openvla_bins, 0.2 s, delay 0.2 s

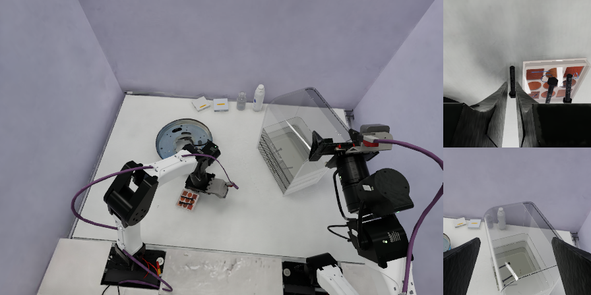R 274 -35 598, -4 -90 43, 100 -5 -2, 86. L -105 165 979, 8 60 80, -35 76 -54, 9. Camera 943, 1 -52 -86

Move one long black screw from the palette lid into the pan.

128 128 128 128 128 128 255 129 123 121 133 132 126 26
